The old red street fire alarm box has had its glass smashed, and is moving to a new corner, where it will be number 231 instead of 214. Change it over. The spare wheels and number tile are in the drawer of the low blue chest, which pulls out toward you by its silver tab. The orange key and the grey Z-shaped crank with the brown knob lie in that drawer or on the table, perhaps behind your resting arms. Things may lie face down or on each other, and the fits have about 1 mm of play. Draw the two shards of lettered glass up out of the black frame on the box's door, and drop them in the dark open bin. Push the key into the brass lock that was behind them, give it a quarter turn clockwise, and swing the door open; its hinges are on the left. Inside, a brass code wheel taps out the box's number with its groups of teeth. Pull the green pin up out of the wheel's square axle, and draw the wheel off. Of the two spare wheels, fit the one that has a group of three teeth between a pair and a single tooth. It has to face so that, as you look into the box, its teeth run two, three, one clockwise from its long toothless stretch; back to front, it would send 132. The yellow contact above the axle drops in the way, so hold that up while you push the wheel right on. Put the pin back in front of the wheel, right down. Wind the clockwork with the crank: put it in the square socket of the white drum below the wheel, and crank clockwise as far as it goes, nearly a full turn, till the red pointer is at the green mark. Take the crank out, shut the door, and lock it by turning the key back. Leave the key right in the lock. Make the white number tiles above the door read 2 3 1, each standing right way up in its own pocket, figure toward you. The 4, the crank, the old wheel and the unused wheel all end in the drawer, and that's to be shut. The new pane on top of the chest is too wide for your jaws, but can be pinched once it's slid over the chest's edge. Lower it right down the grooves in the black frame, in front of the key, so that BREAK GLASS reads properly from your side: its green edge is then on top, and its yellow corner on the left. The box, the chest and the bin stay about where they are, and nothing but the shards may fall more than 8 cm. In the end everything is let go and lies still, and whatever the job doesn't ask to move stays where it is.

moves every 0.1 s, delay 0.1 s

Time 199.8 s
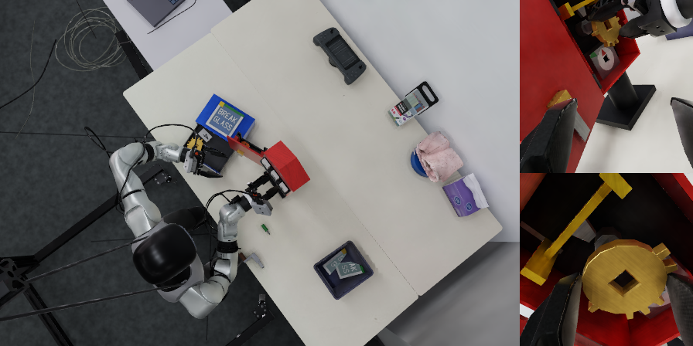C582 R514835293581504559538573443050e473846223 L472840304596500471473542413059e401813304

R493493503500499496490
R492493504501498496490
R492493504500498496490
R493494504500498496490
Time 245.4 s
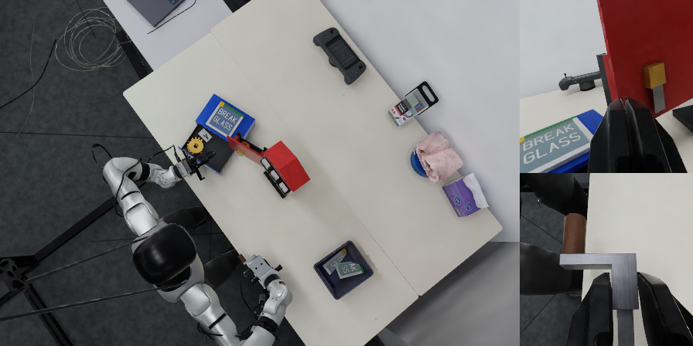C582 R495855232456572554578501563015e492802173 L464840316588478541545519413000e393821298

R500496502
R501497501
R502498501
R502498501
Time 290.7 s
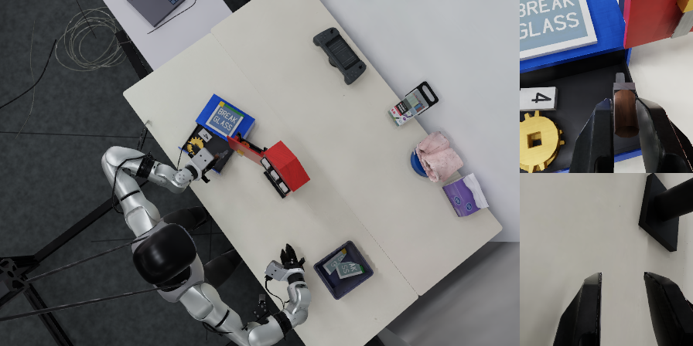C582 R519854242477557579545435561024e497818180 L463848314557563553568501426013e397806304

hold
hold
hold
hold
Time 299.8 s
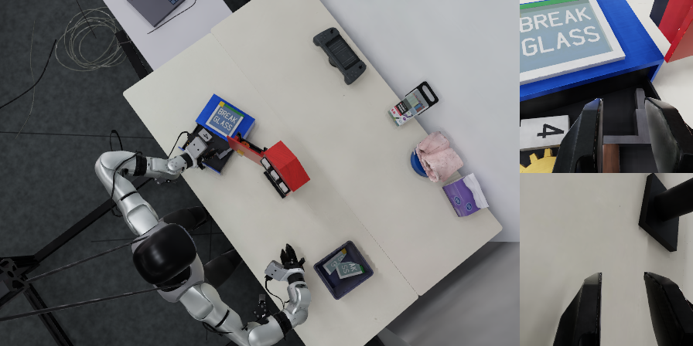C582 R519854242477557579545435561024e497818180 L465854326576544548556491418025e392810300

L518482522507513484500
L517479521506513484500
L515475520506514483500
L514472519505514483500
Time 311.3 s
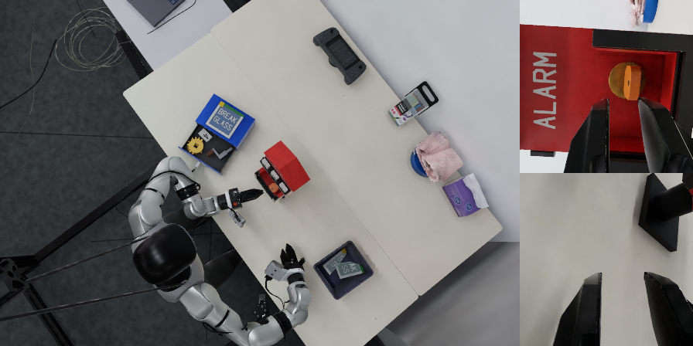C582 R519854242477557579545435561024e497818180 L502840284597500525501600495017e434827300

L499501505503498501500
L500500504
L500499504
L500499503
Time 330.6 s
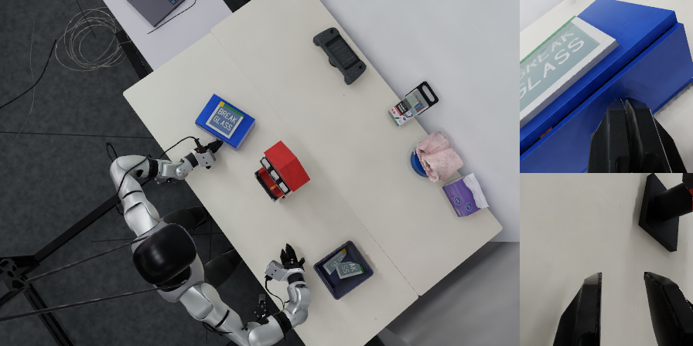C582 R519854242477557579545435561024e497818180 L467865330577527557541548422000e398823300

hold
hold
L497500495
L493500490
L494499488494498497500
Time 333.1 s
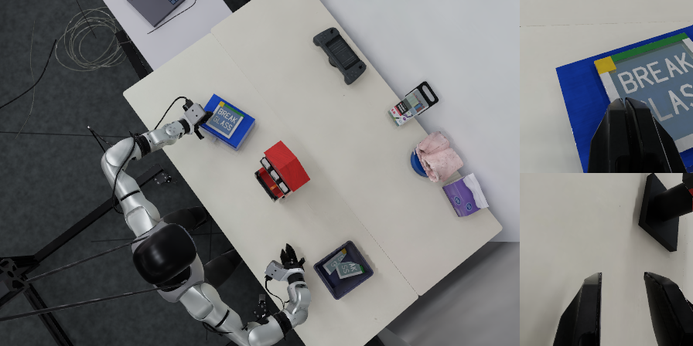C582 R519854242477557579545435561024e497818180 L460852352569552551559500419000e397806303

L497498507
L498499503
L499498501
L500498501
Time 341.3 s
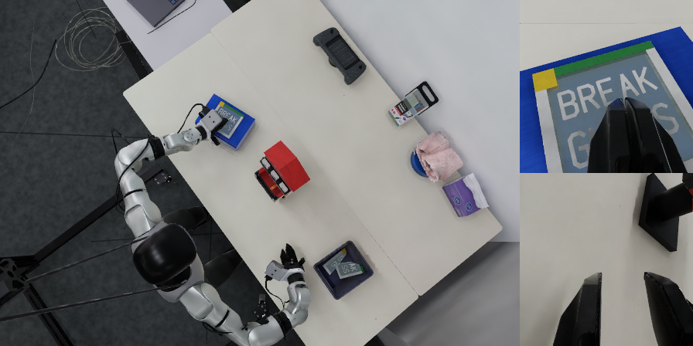C582 R519854242477557579545435561024e497818180 L473857347567554551561499421000e404815305

L503504495
L500504497
L500498497
L500493498
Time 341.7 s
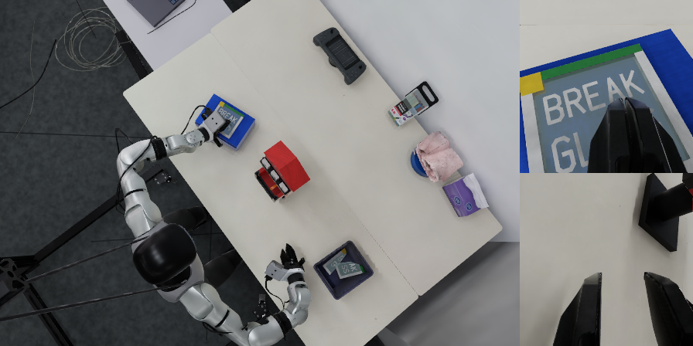C582 R519854242477557579545435561024e497818180 L474857346567554551560500420000e405815306

L500488498
L501485499
L501490499
L501495499
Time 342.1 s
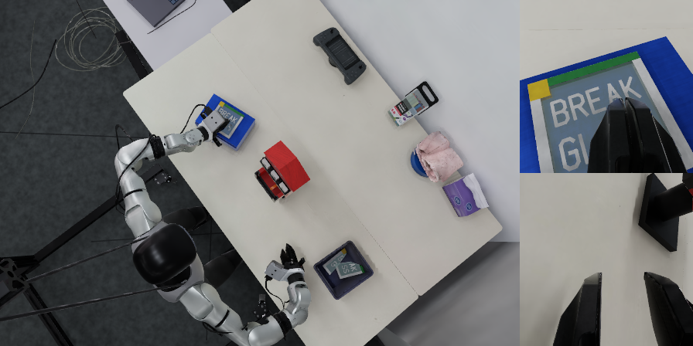C582 R519854242477557579545435561024e497818180 L474853345567555550560500420000e404813306

hold
hold
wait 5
L494501504
L488502508
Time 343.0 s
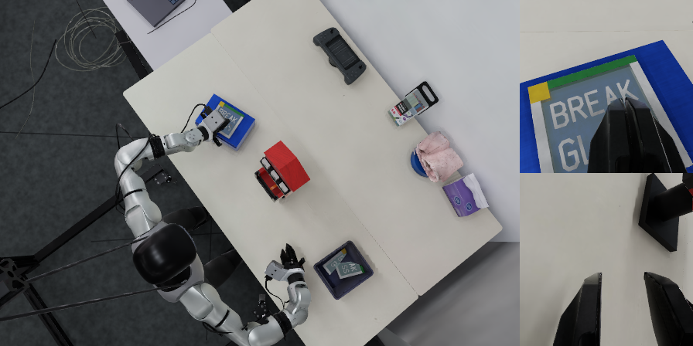C582 R519854242477557579545435561024e497818180 L473852346567555550560500420000e404812306

L484503511
L483503511
L483503511
L483503512
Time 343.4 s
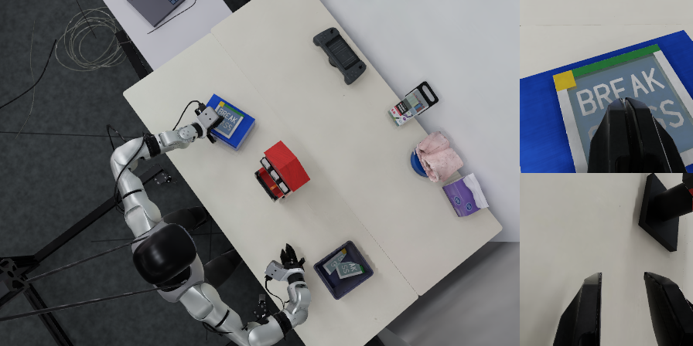C582 R519854242477557579545435561024e497818180 L468854349567555550560499420000e401811305

L483503512
L482503512
L481503512
L481503512
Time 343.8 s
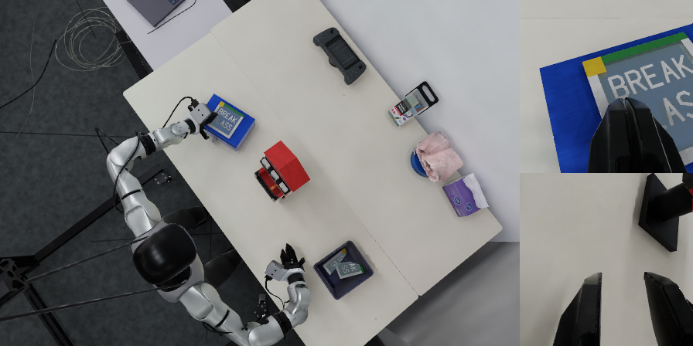C582 R519854242477557579545435561024e497818180 L462855352567555549560499420000e399810304

L488505509
L494507505
L497509502
L497511501
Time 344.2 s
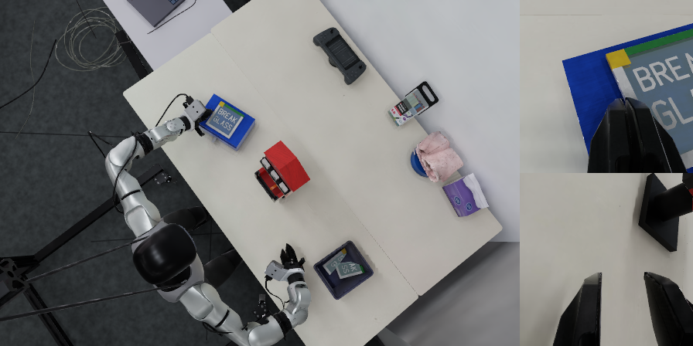C582 R519854242477557579545435561024e497818180 L459856355568554550560499420000e399810304

L497510500
L497508500
L498505499
L500505498
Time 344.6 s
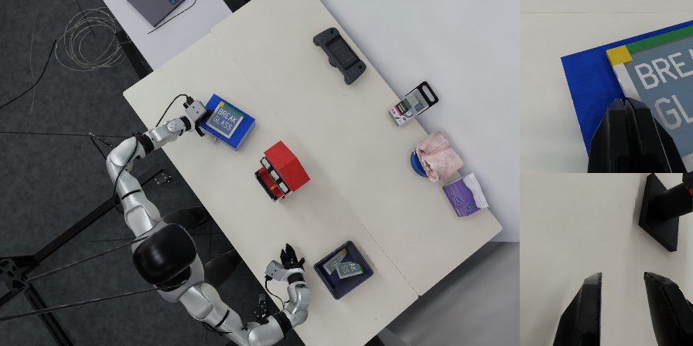C582 R519854242477557579545435561024e497818180 L459857355568554550560499420000e399811304

L505505494
L509505492
L511505490
L511505490
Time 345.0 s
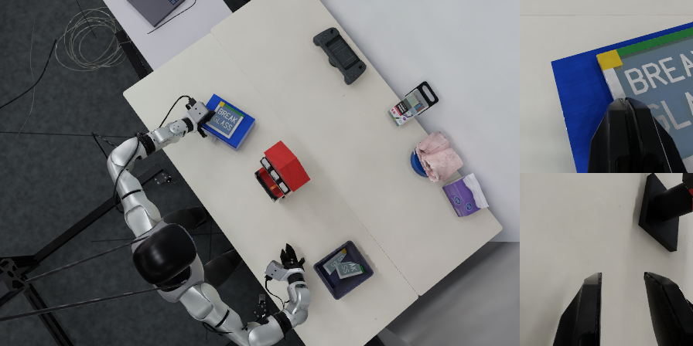C582 R519854242477557579545435561024e497818180 L462857353568553551560499420000e400812304

L511505489
L511506489
L511506490
L512505490
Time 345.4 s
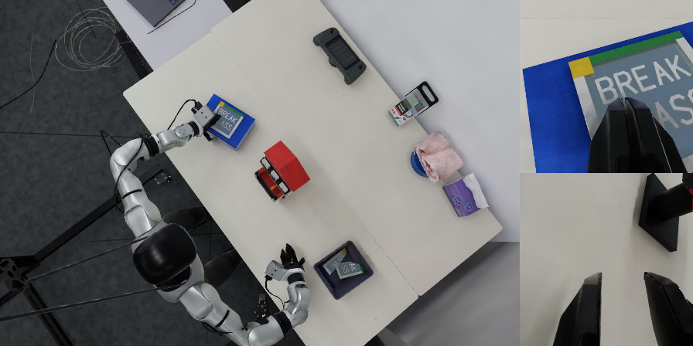C582 R519854242477557579545435561024e497818180 L467857350568554551561499420000e401813305

L512505490
L511505489
L511505490
L511505490
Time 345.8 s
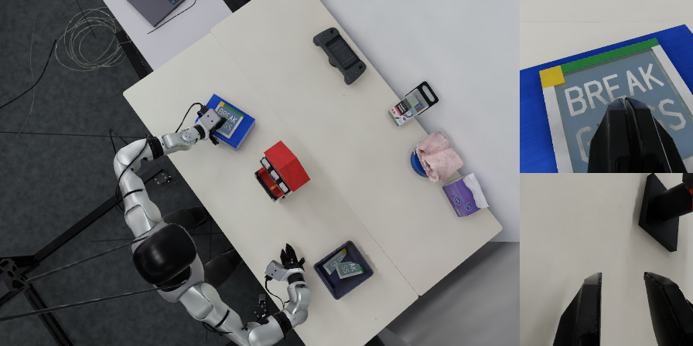C582 R519854242477557579545435561024e497818180 L472857347567554551561499420000e404815305

L507505492
L502505495
L500505497
L500499498
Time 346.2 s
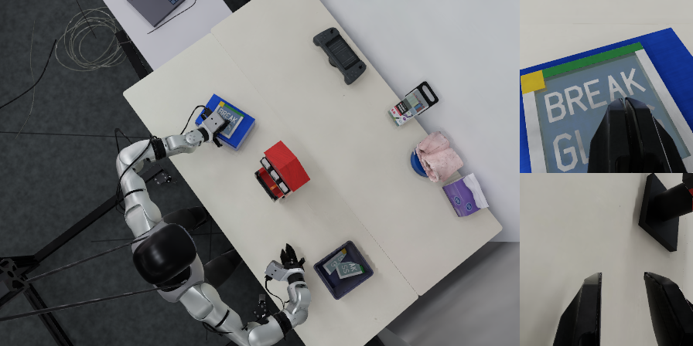C582 R519854242477557579545435561024e497818180 L474857346567554551561499421000e405815305

L500494498
L500490497
L501487498
L501491499
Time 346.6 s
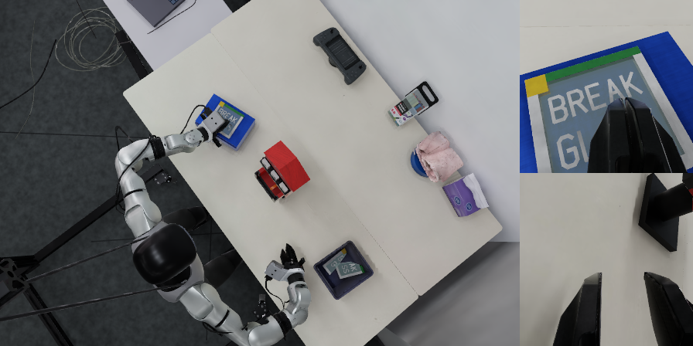C582 R519854242477557579545435561024e497818180 L473854345567555550560500420000e404814306

L501496499
hold
hold
hold
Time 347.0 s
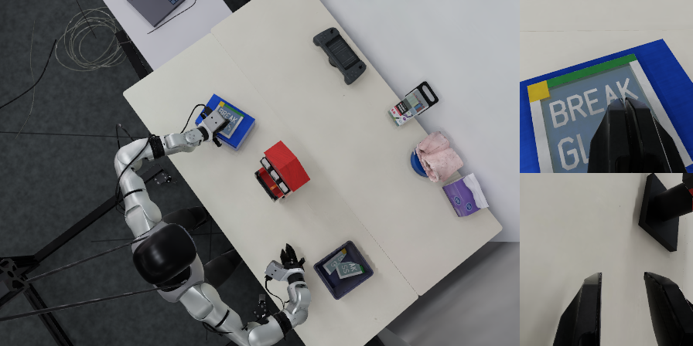C582 R519854242477557579545435561024e497818180 L474853345567555550560500420000e404813306

hold
L494501504
L489503507
L485504510
L485504510
L485503510
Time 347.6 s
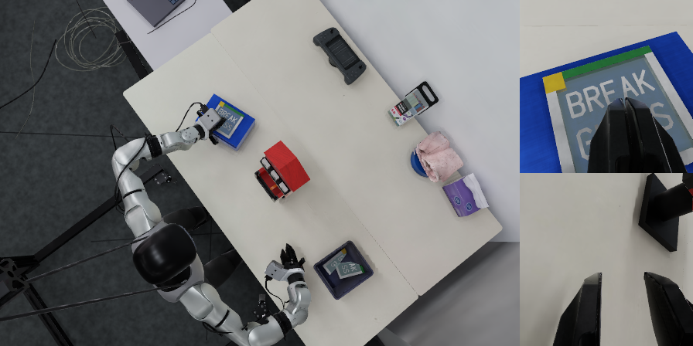C582 R519854242477557579545435561024e497818180 L469854348567555550560499420000e402812305

L486502511
L485503511
L485503511
L484504511
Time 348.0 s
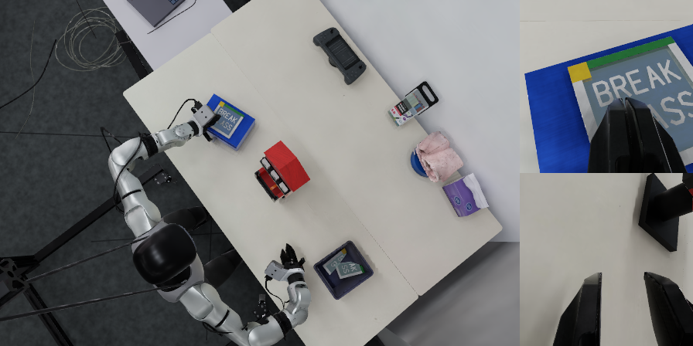C582 R519854242477557579545435561024e497818180 L464855351567555550560499420000e400811305

L484503511
L489505508
L494507505
L497510502
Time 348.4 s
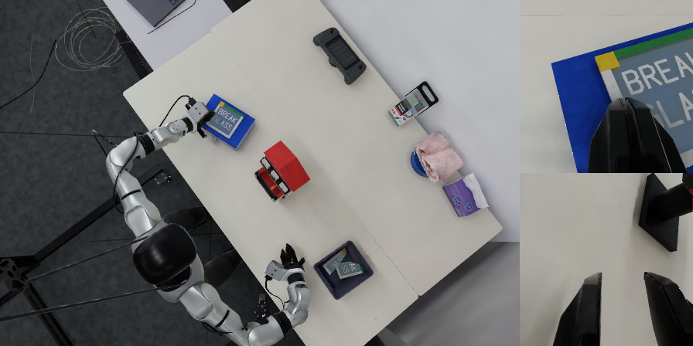C582 R519854242477557579545435561024e497818180 L461856353567554550560499420000e399810304

L497512500
L497510500
L497508499
L499506498
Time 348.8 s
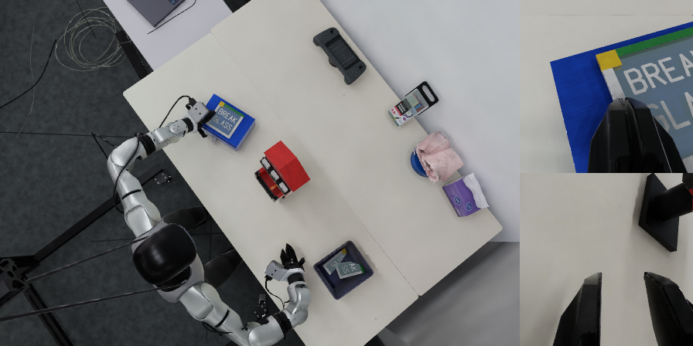C582 R519854242477557579545435561024e497818180 L461857354568553550560499420000e399812304

L500506497
L505506494
L509506491
L512507488
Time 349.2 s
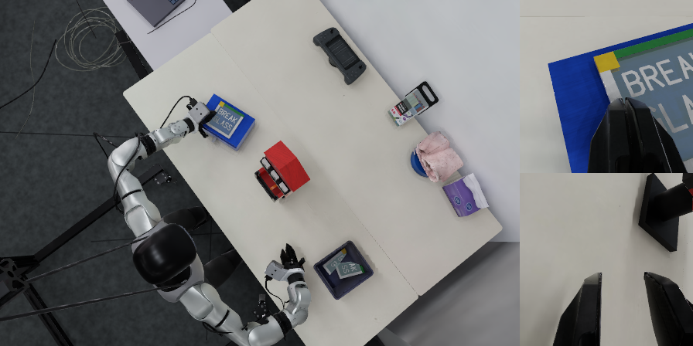C582 R519854242477557579545435561024e497818180 L463857353568553551561499420000e400812304

L512507489
L512507489
L511506489
L511506488
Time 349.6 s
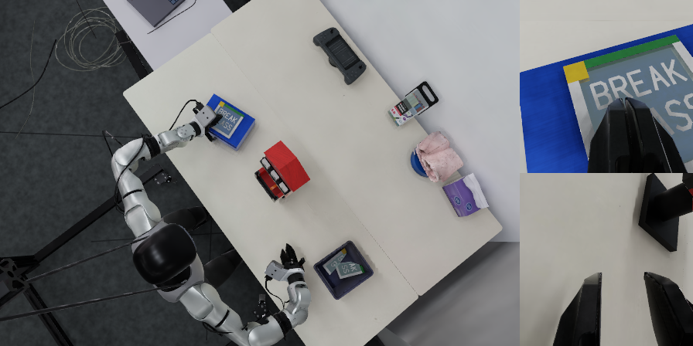C582 R519854242477557579545435561024e497818180 L468857350568553551561499421000e402814305

L512506488
L513507488
L512507489
L507507491
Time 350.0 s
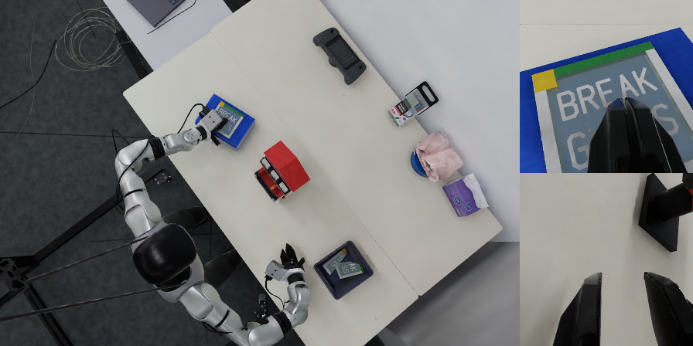C582 R519854242477557579545435561024e497818180 L473857347568553551561499421000e404816305

L502507494
L500506496
L500501496
L500495496
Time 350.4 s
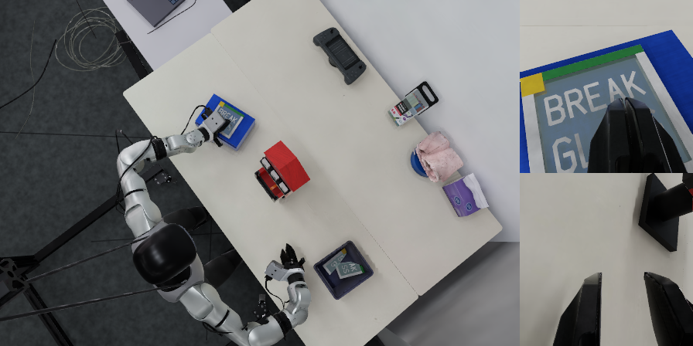C582 R519854242477557579545435561024e497818180 L474857346567554551561500421000e405816305

L500491497
L500487499
L500491499
L500497498
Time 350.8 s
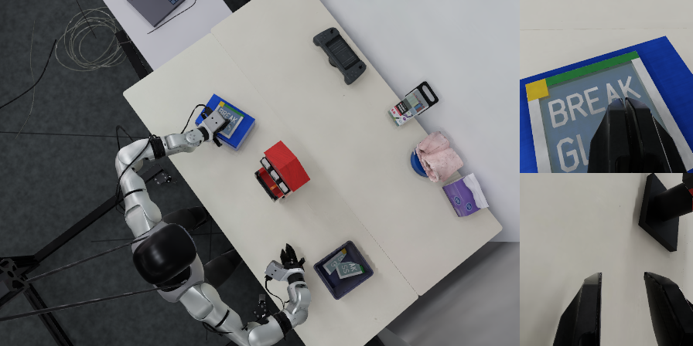C582 R519854242477557579545435561024e497818180 L474853346567555550560500420000e404814306

hold
hold
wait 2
L490501506497500504500
L480501512495500507500
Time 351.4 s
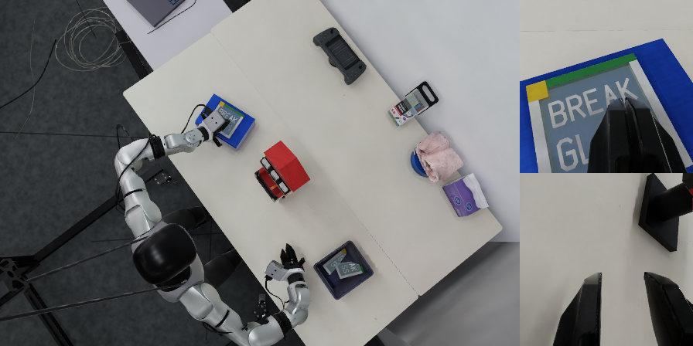C582 R519854242477557579545435561024e497818180 L473853345567556549560500420000e404812306

L474502517493500509500
L475503516493500508500
L482503511495500506500
L483504509495500505500
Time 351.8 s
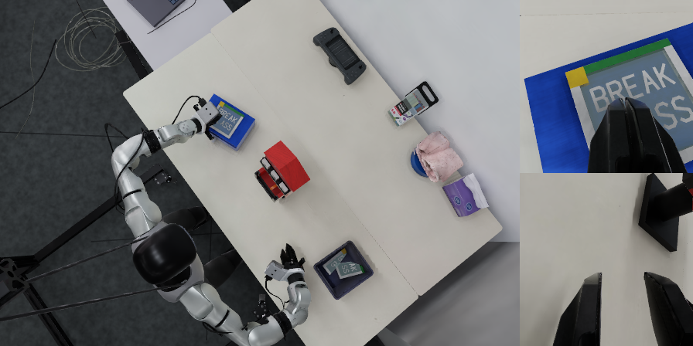C582 R519854242477557579545435561024e497818180 L465852351561565546560500420000e403808306

L484504508496500505500
L483504509497499506500
L485504508497500506500
L488504506498500504500
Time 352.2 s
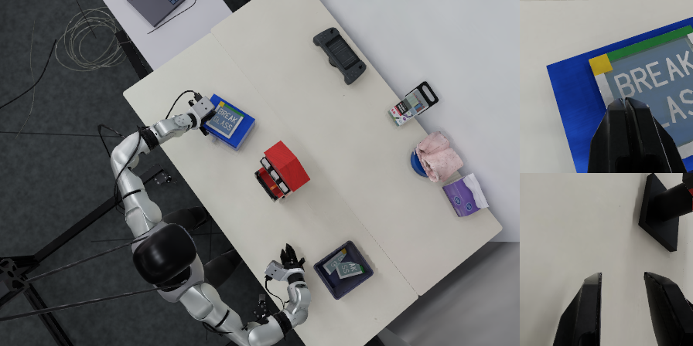C582 R519854242477557579545435561024e497818180 L462853353559569542559498419000e403807306

L490506505499499503500
L491508504
L492509505
L493510504
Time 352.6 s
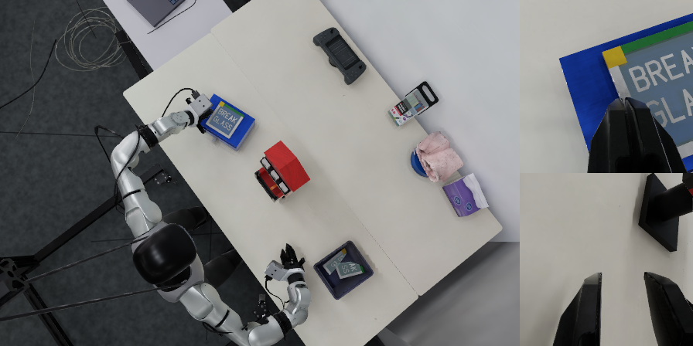C582 R519854242477557579545435561024e497818180 L459854354558570542560499420000e403807306

L494509503
L495507501
L497505501
L497505500
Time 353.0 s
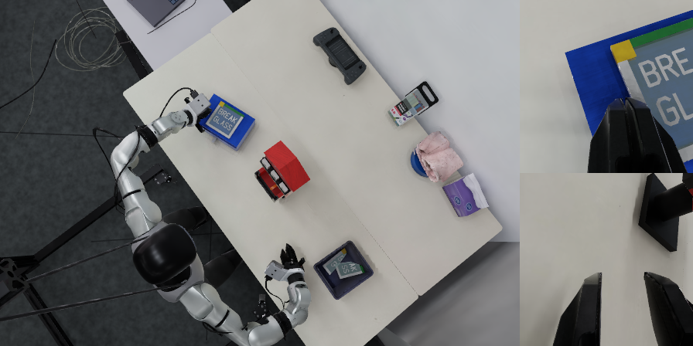C582 R519854242477557579545435561024e497818180 L458855355558570542560499420000e403807306

L497504500
L498504500
L498503500
L498502500
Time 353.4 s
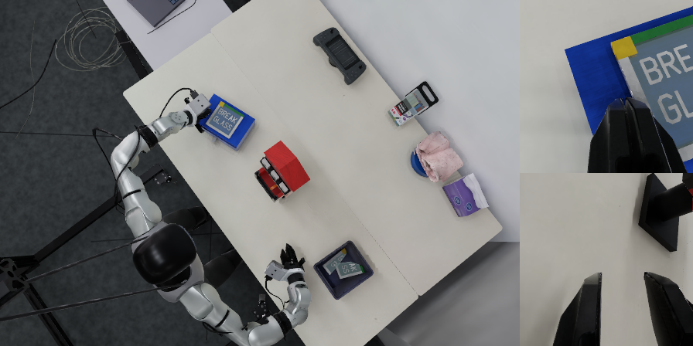C582 R519854242477557579545435561024e497818180 L458856355557571542560499420000e403807306

L499501500
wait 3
L500501500
L500502500
L500503500
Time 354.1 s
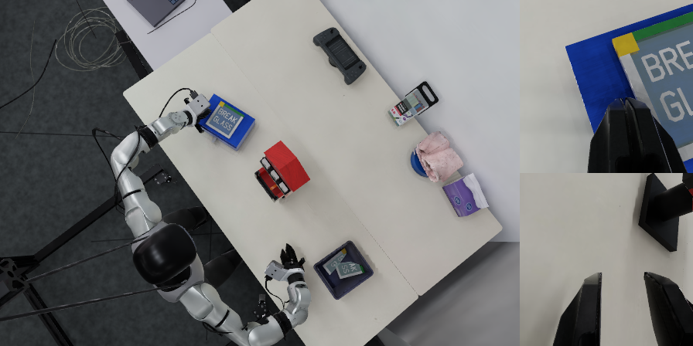C582 R519854242477557579545435561024e497818180 L458856355557571542560499420000e403808306

L500504500
L500505500
L500505500
L500505499
